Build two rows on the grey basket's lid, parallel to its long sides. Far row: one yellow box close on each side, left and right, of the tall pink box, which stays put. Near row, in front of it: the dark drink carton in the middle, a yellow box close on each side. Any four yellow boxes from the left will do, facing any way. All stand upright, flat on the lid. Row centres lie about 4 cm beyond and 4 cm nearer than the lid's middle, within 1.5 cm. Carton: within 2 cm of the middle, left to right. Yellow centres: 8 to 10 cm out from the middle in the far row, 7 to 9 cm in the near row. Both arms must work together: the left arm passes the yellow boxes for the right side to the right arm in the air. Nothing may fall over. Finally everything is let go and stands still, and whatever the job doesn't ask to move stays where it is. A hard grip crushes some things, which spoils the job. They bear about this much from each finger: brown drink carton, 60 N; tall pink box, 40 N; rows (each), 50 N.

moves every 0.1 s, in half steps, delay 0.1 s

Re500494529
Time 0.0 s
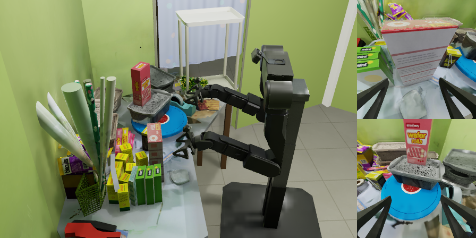C535 R511772700406533513513498599099e628786698 L497778589408538514514498599100e611787562

Re495484559 L499496498
R498498497e494478579 L499496498
Re490474577
R498498494e487472572
R497492495e480470572
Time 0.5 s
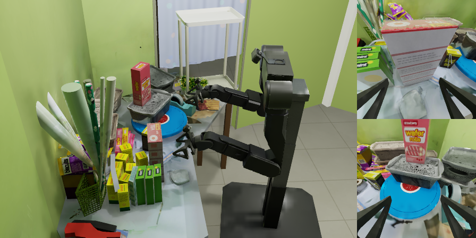C535 R512774701407534514514499599099e628783710 L497778589408538514514498599100e611787562

R497494495e475464580
Re479462575
hold
hold
R502500503
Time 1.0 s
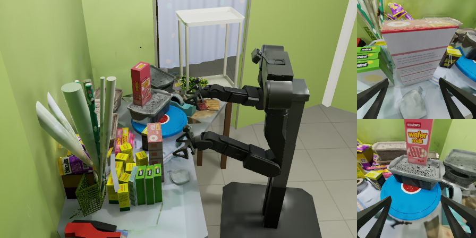C535 R511773700406533513512497599099e624778721 L497778589408538514514498599100e611787562

R501500504
R501500504
hold
hold
hold
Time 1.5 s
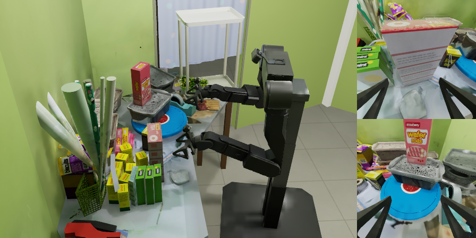C535 R511773700407533513513498599099e624777723 L497778589408538514514498599100e611787562

hold
hold
hold
L487458499498502487469
L475418495495504475469
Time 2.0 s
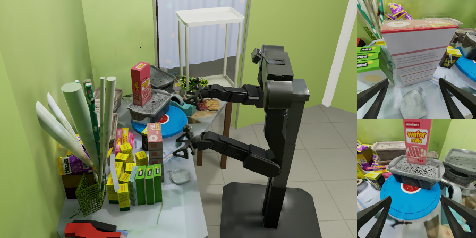C535 R511773700407533513513498599099e624777723 L498779589411543514515498599093e608786561

L450356491493506486483
L449348486493504486500
L447382486492500478500
L438400494496498476500
L426432498498494472500
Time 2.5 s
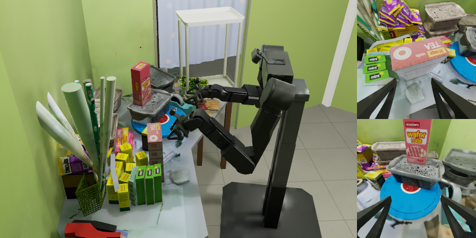C535 R511773700407533513513498599099e624777723 L489755589426565516517495598068e578778558

L424464489482496471500e334268298
L446492481480494478500e402336393
L443498491485492481500
L440514512498490472500
L444508507496490476500e440414508
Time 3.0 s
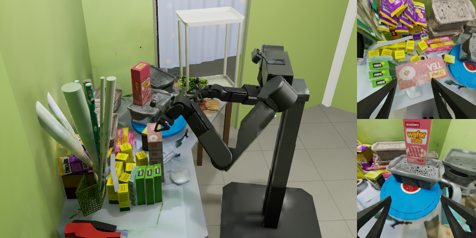C535 R511773700407533513513498599099e624777723 L475747589442580511511494599068e547743532

L437488500495488482500e442414518
L434502499496488476500
L438506492496486481500
L441508506500486476500e455438543
L439516513500488468500e448424558
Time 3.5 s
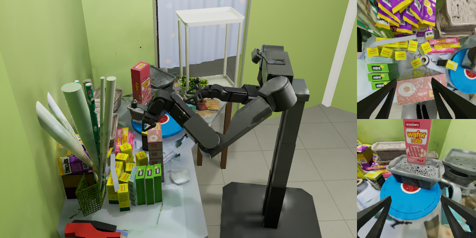C535 R511773700407533513513498599099e624777723 L461748591461592509501491600068e534725539

L442502501495488482500
L451516500496484481500
L455544502497484471500
L467570508499484467500e467460576
L482568503498484472500e476468560
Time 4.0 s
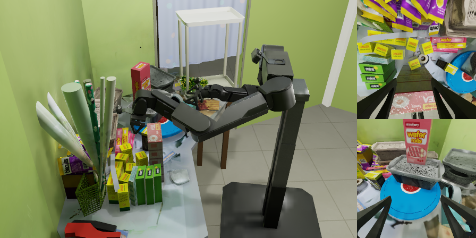C535 R511773700407533513513498599099e624777723 L450755594483598508488490599068e525715552

L489562481489486481500
L498570487495488482500
L507574503499492484500
L512580506499492484500
L517586503499494484500e496514537
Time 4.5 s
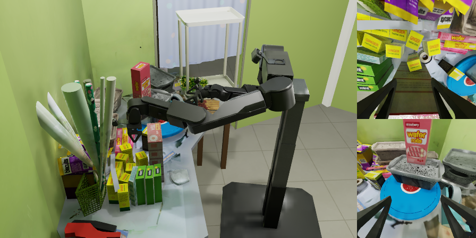C535 R511773700407533513513498599099e624777723 L448767592493600503479495598068e522713561

L517580500499496488500e498514528
L511562488492498496500
L511552495497498495500
L512548504498500494500
L511534509
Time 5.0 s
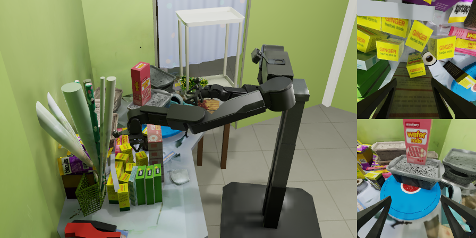C535 R511773700407533513513498599099e624777723 L450781591499600503476496597068e522716566

L510528508
L508526504
L509530506
L510530508e499500516
L510524508e497496514
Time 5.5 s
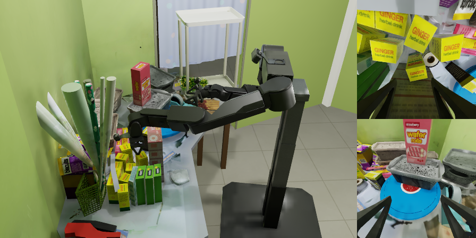C535 R511773700407533513513498599099e624777723 L452786593501600507475493597068e522718568

L503516491492504498500
L501514497
L502512499
L502506506
L502502506
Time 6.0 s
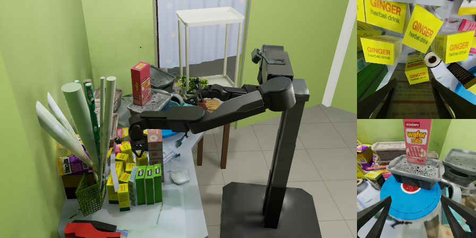C535 R511773700407533513513498599099e624777723 L452789591501600504476496597068e522718569

L502502506
L502504506
L502502506
L501502504
hold
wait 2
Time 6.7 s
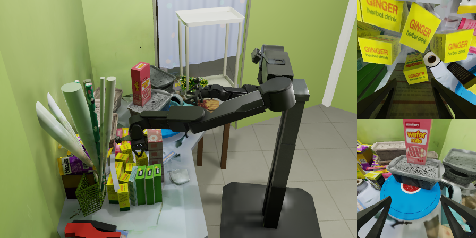C535 R511773700407533513513498599099e624777723 L452789592502600504477497597068e522718570

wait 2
L499508503
L499514506
L500518507500502500500
L501520504
L504522499
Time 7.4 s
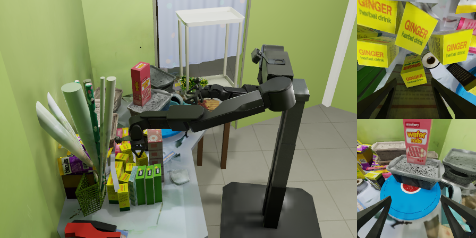C535 R511773700407533513513498599099e624777723 L451791594500600504479497598068e522718572

L506524498500500500500
L507526500
L510530500
L510528500
L508524502
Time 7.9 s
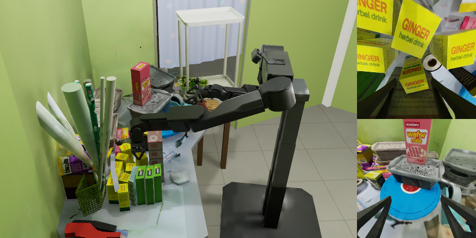C535 R511773700407533513513498599099e624777723 L451795593499600503480497598068e522719574

L507520500
L509520499
L509522499
L510522500
L508516502
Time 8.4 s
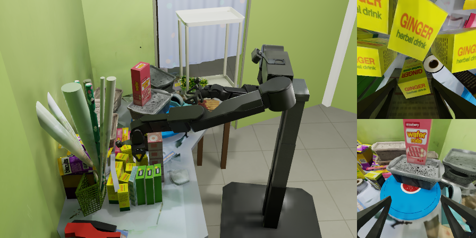C535 R511773700407533513513498599099e624777723 L452798593499600503480497598068e522720576

L506510501
L504508502
L504508502
L504506502
L504504502
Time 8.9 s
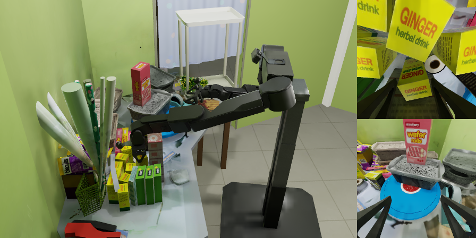C535 R511773700407533513513498599099e624777723 L452799593500600503479497598068e522721577

L504504502
L503504501
hold
hold
hold
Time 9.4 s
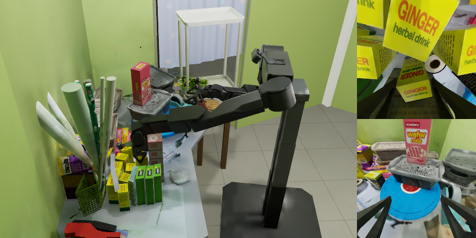C535 R511773700407533513513498599099e624777723 L453800594500600503479497598068e522721577

R500500500500500500494 L499498498500500500494
R500500500500500500494 L499498498500500500494
R500500500500500500491 L498500497500498500488
R500500500500500500495 L499498496500498500488
L499498498500498500488
L499498498500500500494
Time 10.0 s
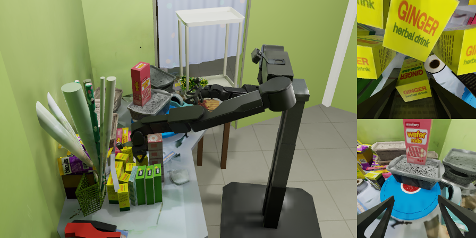C535 R511773700407533513513498599087e624777723 L453800594500600504479497598061e522721577

L500500500500500500494
L498498501500500500494
L500498500500500500504
hold
R478494479502490503500 L496476501
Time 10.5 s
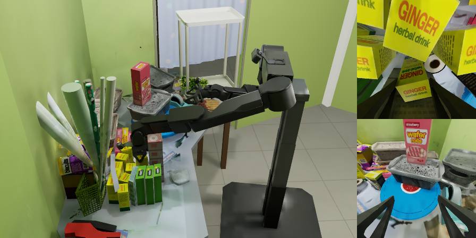C535 R511773700407533513513498599087e623776723 L453800594500600504479497598061e522721576

R456490457505478507500 L493454500
R460494467503482505500 L491458497
R467508484504488499500 L482440488497502507500
R464510476504484499500 L480420489497500507500
R457504469506482501500 L475406493496504508500
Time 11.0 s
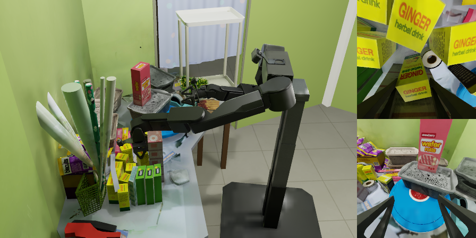C535 R504769691404528499498496600087e616775725 L453793595503600505477496597061e522719572

R456502472507484503500 L474402491494504509500
R459508472506484501500 L478408493496502508500
R459510472504484499500 L480412489496502508500
R472508488503492501500 L484442484495502506500
R473508485503490501500 L484440487496502508500
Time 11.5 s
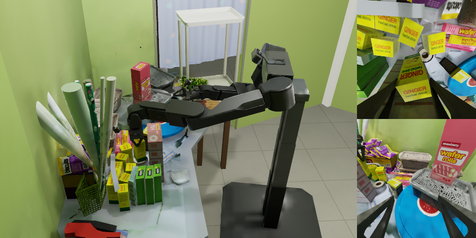C535 R494766683404523485483492598087e606773726 L450774595500600505479495598061e521711567

R467510474504486499500 L486432487495502506500
R455504470506484501500 L482412488495504506500e496434491
R470506484503492501500 L480430489496502508500e495440496
R465510478503488501500 L478440496492514513500
R454508459504478502500 L481452511494526512500
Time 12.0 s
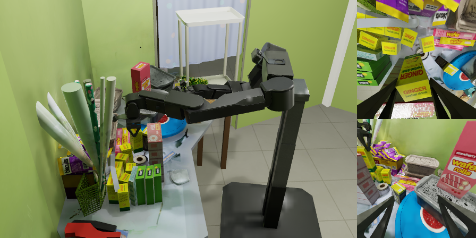C535 R487765676406521472469488594087e596770727 L447759597496600504484495599061e520701567

R457506469503484501500 L487462509496520508500
R453500471502486503500 L481460515495520511500
R452506455504480502500 L479468526496530512500
R458512464503486498500 L485478520496522508500e498472518
R455500466501486502500 L487482526496520508500e498470526
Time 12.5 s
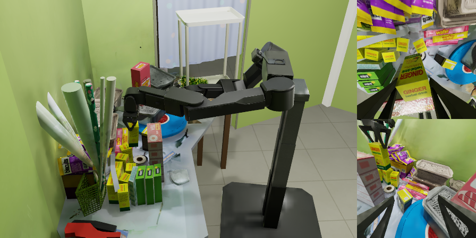C535 R477763667411518458455483588087e586765726 L445755601492600505505495600061e520698567

R452506458504478502500 L481478525492528513500
R456510467504484499500 L488480521494520509500
R452506470503490501500 L490484528496522508500
R449510462502488499500 L489482537497530509500
R460514467502492496500 L489482527497520507500
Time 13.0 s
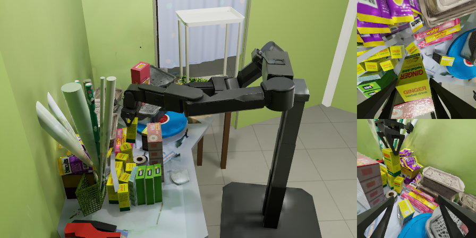C535 R468761658418515445443478579087e574760723 L443754608487599507528497596061e520695571

R459508472 L492480527496520508500
R457514469 L494482533495530511500
R466518475 L501484548497536509500
R486508483 L506484559496536508500e499480534
R497514499 L513484564497536507500e501480536
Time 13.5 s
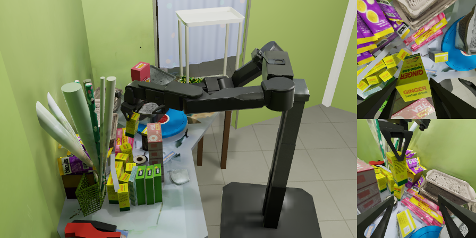C535 R459760650420516443441479578087e565756717 L443753618485598511552498585061e519694575

R498516504 L518482561496536505500
R498516504 L523484562498536504500
R499514503 L527488567498536504500
R498512501 L516488545498522504500
R500506500 L514488541498520504500
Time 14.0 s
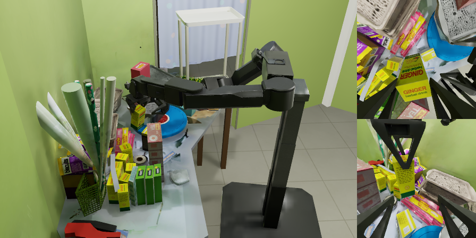C535 R459761651419516443441479578087e565756716 L449752633488598516576499565061e519693582

R500504500 L516488537498524504500
L516488545496522505500
L509488530496514505500
L504488519496510505500
L502488513496510505500
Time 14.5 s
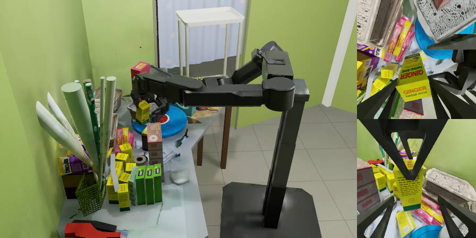C535 R459762651419517443441478578087e565756716 L454752643490598518586499552061e520692587

L503488518498512504500
L502488520498510504500e505482528
L499488516496506505500
L497488507493508505500
L500488510495508503500
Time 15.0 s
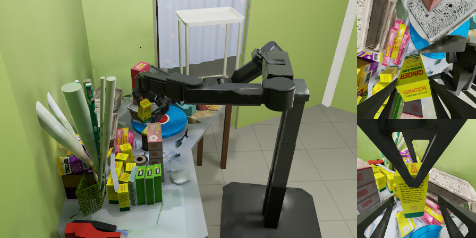C535 R459762651419517443441478578087e565756716 L456752647492598519590499544061e520691590

L499490513498506504500
L500490510498504504500
L496490501
L494490499
L494490499
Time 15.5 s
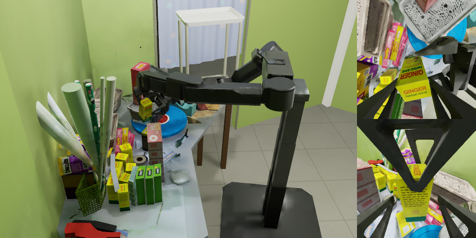C535 R459762651419517443441478578087e565756716 L457752649492598520591499540061e520691592

L494490499
L494490499
L494492499
L497494499
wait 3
R498504501502496499494
R496508501504492495494
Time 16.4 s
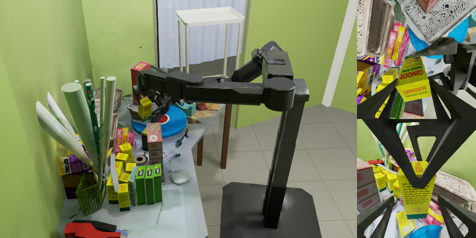C535 R459762650420517443440478577086e565756716 L456750649491598519591501540061e521690593

R492508506504496495488
R491500511502500499488
R496500508499500498488
R498504508499502498488
R497504509500502500488
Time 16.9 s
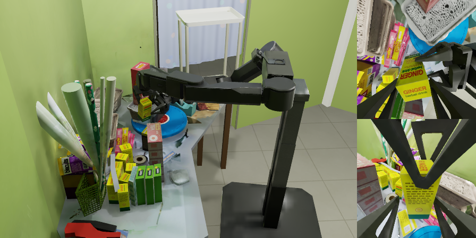C535 R459763650422519440437478575064e564755716 L456750649491598518591501540061e521690593

R497502507502500499488
R497504507502500499488
R498502504500500500488
R501502502500500500492
R501502502500500500494
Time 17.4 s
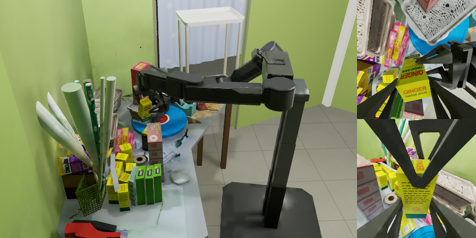C535 R458763650422519441438478575047e563754716 L456750648491598518591501540060e521690593

R501502502500500500494
R501502502500500500504
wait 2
L500500500500500500514
L500500500500500500512
L500502500500500500508
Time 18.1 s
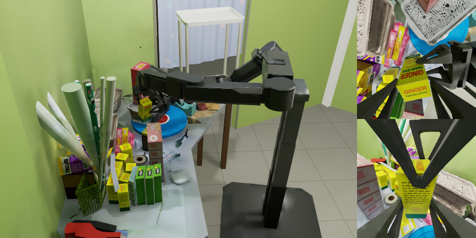C535 R458763650422519441437478575047e563754717 L456750649491598518591501540067e521690593

R498496501
L503504501
hold
R505500507499504498500 L503474501
R509502516497508499500 L501444502
R513500523497508502500 L497416502
R514496513 L495434503
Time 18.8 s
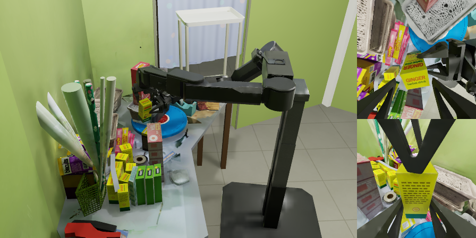C535 R459765653420521443440479577047e565756717 L456745648491598516592502540071e521688592

R518486526497512502500 L487470477504488502500
R522482546494524502500 L480496446503476498500
R530484543493520505500 L478502433503476498500
R528488541493520505500 L477510431502476499500
R527480542493522505500 L480516439502476499500
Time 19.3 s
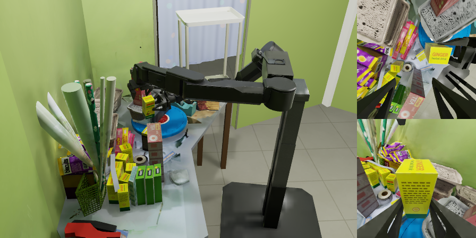C535 R463766663412520456453482586047e573761720 L451738639486598516584503554071e521683585

R528480541495520506500 L482520442502478499500
R528482544496522505500 L479526432502476499500
R527484547495524503500 L479534424499472498500e500506461
R528482544493522505500 L481538426498474497500e500508468
R526482545493520505500 L485538425496476498500
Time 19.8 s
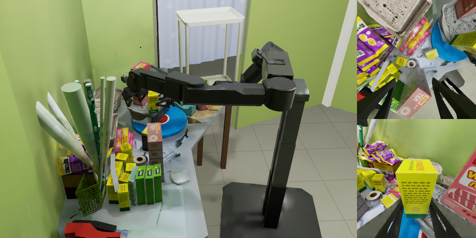C535 R468765675405518476473486595047e583767721 L445740625482597514570503571071e520684576

R526482548496522505500 L486536427500474500500
R527482550496522505500 L490546419498476497500
R520484525495512503500 L497542443497486495500
R518484526498514504500 L501542448498486497500
R520482540498520504500 L500544440499480498500
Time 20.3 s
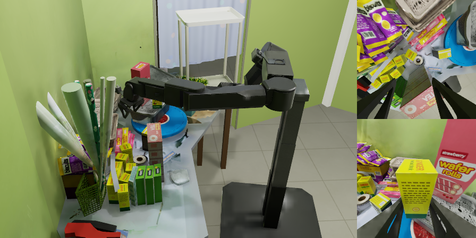C535 R473765686402517492490490599047e590771721 L442744610479597510556503583071e521686568

R526486545495522503500 L503554416498478497500
R519488524495512503500 L505548436498486497500
R519486524495514503500 L509546445498488497500
R519484535495520503500 L509544445499484498500
R524486542493522505500 L509554428498480497500
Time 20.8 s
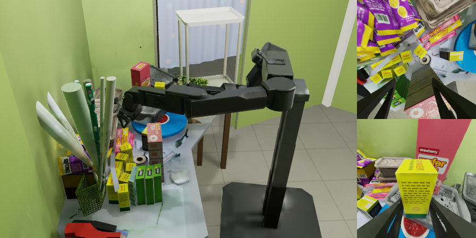C535 R477764697402517509507492599047e594773720 L441751598477597508543503590071e522689560

R518488519495512503500 L508548438498486497500
R518488519495514503500 L507550444498488497500
R522484531495520503500 L509550445499486498500
R524486539493522505500 L510562430499480496500
R516488523496512505500 L511552442498486494500
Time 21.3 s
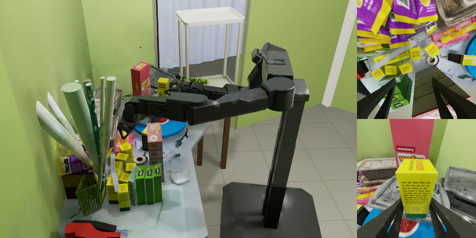C535 R482764708405518525525495597047e597775719 L441758585475597504530503595071e523692554

R511490524495512503500 L507558457499490496500
R512490538494520502500 L503566462500490500500
R512488550493524505500 L506586452499486496500
R507492527495514503500 L510568462498490494500
R486496519498506501500 L505564472498492497500
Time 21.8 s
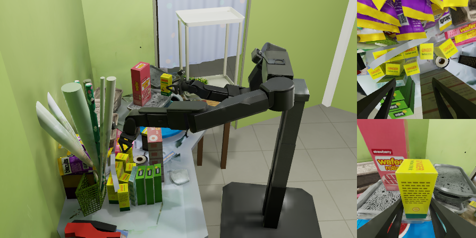C535 R485763717410518539539499592047e598776717 L441771576476597502522504597071e523699552

R472500519 L500562490
R468500527498504501500 L503572491
R470494523 L510574500
R479494515 L508552504
R481500511 L504538499
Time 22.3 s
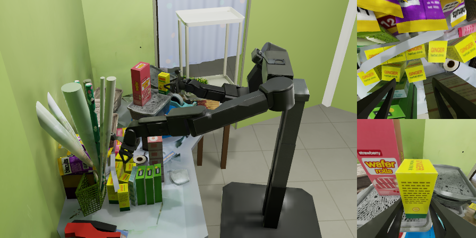C535 R481763722411518541542499591047e595775718 L441783573476597501520504598071e523706555

R482502510 L503534498
R482502510 L507538500
R486500507 L509538503
R486496505 L508534504
R488502504 L505530504
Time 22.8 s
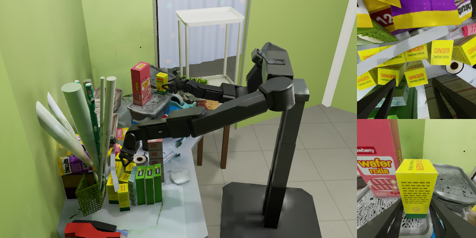C535 R478765725411518541542499591047e593774718 L440787572475597501520504598071e522709558

R488504501 L507530503
R492508498 L508528502
R493502497 L508524502
R495496496 L508520502
R496494498 L508518504
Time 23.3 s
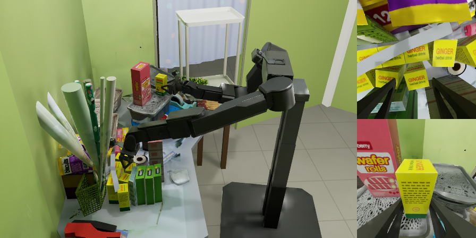C535 R477767725411518542542499591047e593774717 L440789572475597501520504598071e522710560

R495492496 L509518506
R496492498 L509518506
R495494496 L509518506
R495494496 L506516505
R496494498 L502508503
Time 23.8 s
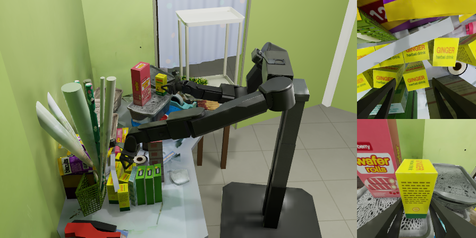C535 R476767725411518542542499591047e592774717 L441791572476597501520504598071e522711560

hold
hold
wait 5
R484502509502500499500 L502506499502498499500
R469502514503498498500 L503512498
R454506522 L503518501
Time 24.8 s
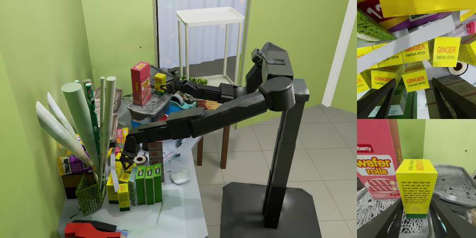C535 R474766725410517541542499591047e590773717 L441792572477597501519504598071e522712561

R457510525 L503520508
R469516522 L501514509
R477520516 L500510507
R480518509 L499508503
R480514509 L501510504
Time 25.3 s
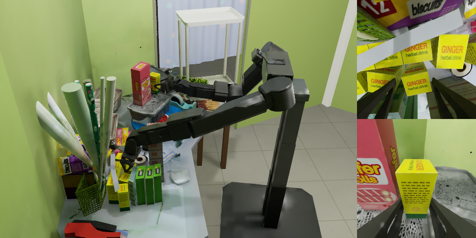C535 R465768730410517541541498591047e584769718 L441795571477597500519504598071e522714563

R484510509 L502510506
R488508508 L503508508
R493514505 L500508507
R496516501 L500510507
R497520499 L502512506
